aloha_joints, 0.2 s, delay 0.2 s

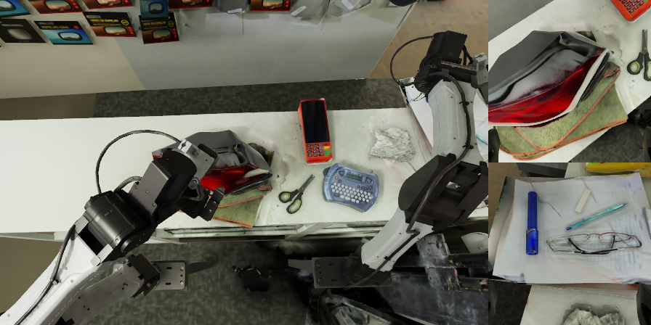R joints -18 117 106 -51 38 49, 436 -529 200, 17 -70 -69, -97 -23 -1, 97. L joints -44 64 75 -65 -6 -7, 207 102 282, 49 -34 -80, -57 -82 -1, 98. Camera 45 4 890, 31 1 -95, -2 -100 -1
[-0.774, 1.110, 1.305, -1.136, -0.097, -0.127, 1.00, -0.309, 2.047, 1.859, -0.885, 0.665, 0.855, 0.98]

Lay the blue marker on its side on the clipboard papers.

[-0.774, 1.110, 1.305, -1.136, -0.097, -0.127, 1.00, -0.309, 2.053, 1.863, -0.881, 0.665, 0.857, 1.00]
